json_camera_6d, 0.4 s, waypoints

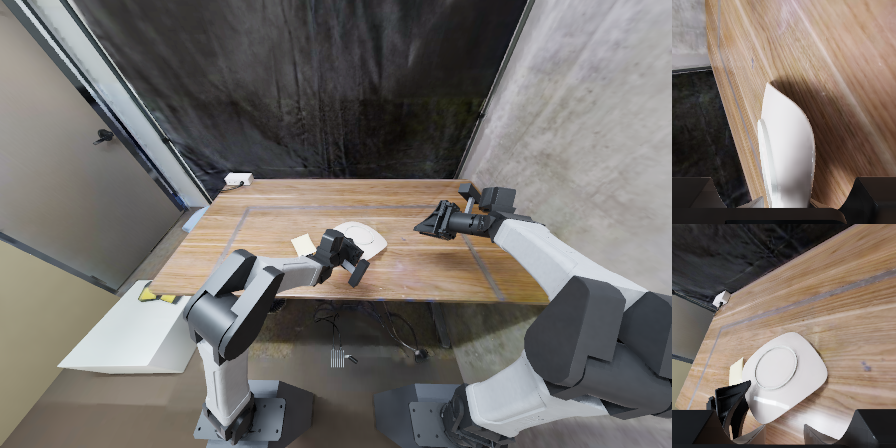R 272 22 607, -56 -15 82, 76 30 58, 36. L 46 76 725, 61 -7 79, -38 85 37, 39. Camera 650, -2 -69 -72
{"right": {"position": [0.272, 0.022, 0.607], "rotation": [0.327, -0.944, 0.051, 0.762, 0.295, 0.576], "gripper": 0.036}, "left": {"position": [0.046, 0.076, 0.725], "rotation": [0.696, 0.522, -0.493, -0.379, 0.850, 0.367], "gripper": 0.039}}

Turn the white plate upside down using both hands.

{"right": {"position": [0.269, 0.025, 0.606], "rotation": [0.330, -0.942, 0.063, 0.762, 0.305, 0.571], "gripper": 0.035}, "left": {"position": [0.024, 0.087, 0.718], "rotation": [0.696, 0.534, -0.480, -0.388, 0.842, 0.375], "gripper": 0.038}}
